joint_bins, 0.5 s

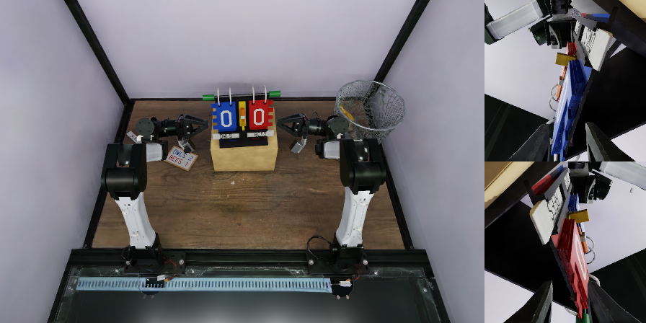R joints 2 121 65 89 -81 -112, 420 -120 237, 10 99 7, -81 4 59, 26. L joints -1 118 63 88 84 113, 406 140 247, 10 -99 3, 83 6 -56, 25. Camera -172 3 959, 52 1 -86, 0 -100 -1

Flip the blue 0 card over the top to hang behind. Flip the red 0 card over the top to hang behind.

128 128 128 127 128 127 67 128 128 129 128 129 127 67
